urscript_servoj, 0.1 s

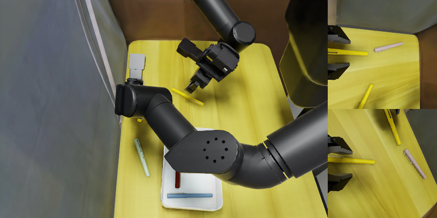R joints -79 -26 143 -134 -126 -74 -79, 270 -137 69, 34 -22 -91, -53 -85 0, 39. L joints -63 19 -86 -76 28 30 -42, 450 -85 82, -6 -59 -81, -99 11 0, 38. Camera 384 476 854, -1 -55 -84, -100 3 0
servoj([-1.3776, -0.4493, 2.4930, -2.3363, -2.2051, -1.2855, -1.3773]) # right
rq_move(161) # right
servoj([-1.1069, 0.3257, -1.5087, -1.3275, 0.4967, 0.5206, -0.7401]) # left
rq_move(163) # left

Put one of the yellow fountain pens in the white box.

servoj([-1.3904, -0.4337, 2.5040, -2.3429, -2.2430, -1.3073, -1.3503]) # right
rq_move(159) # right
servoj([-1.1026, 0.2929, -1.5289, -1.2424, 0.4740, 0.4638, -0.7660]) # left
rq_move(160) # left
